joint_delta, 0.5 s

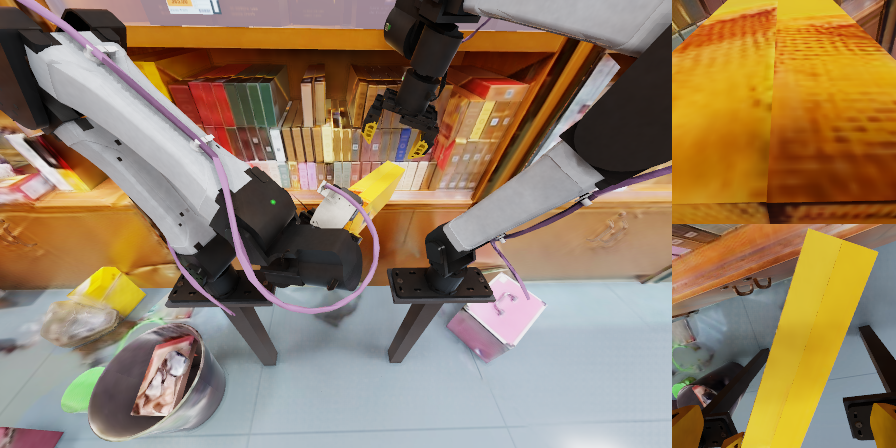R joints 26 68 77 -83 -4 44, 192 -123 734, 21 18 -96, -29 -93 -23, 81. L joints -112 70 29 -28 -65 -55, 62 -15 619, 79 -48 -40, -58 -79 -20, 49. Camera -252 5 928, 73 -3 -69, -2 -100 1

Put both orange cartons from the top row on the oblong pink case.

R602503500481502721499 L491493495484415488460
